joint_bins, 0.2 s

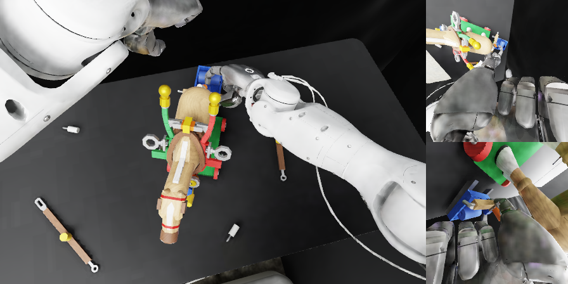R joints 67 -16 14 45 -87 -5 -7, 630 -32 79, 17 58 -80, -97 22 -5, 35, tips -42 -79 195, -39 -124 196, -18 -80 94, 2 -81 88, 23 -81 82. L joints 130 -28 -27 84 -103 16 9, 572 40 386, 41 12 -90, 63 -75 19, 32, tips -41 80 195, -40 119 196, -17 77 97, 3 78 91, 24 78 85. Camera 265 36 727, 33 -7 -94, -21 -98 0

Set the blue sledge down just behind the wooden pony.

127 129 128 127 128 127 128 1 128 128 128 128 128 128 128 128 128 128 128 128 128 128 128 128 128 128 128 128 128 128 88 128 128 128 128 128 128 128 128 128 128 128 128 128 128 128
